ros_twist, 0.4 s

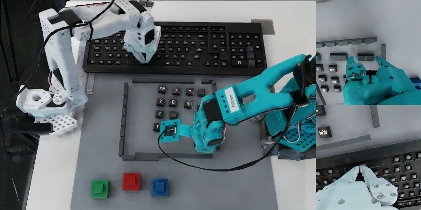R -147 -92 24, 0 0 -100, -15 -99 0, 0. L 40 59 27, -2 1 -100, 100 -4 -2, 41. Camera 228 -9 582, -42 -5 -91, -8 100 -1

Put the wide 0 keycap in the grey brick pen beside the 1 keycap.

right_twist: {linear: {x: 0.000, y: 0.000, z: 0.000}, angular: {x: 0.00, y: 0.00, z: 0.00}}
right_gripper: {position: 0.000}
left_twist: {linear: {x: -0.079, y: 0.036, z: 0.060}, angular: {x: -0.06, y: -0.01, z: 0.07}}
left_gripper: {position: 0.026}
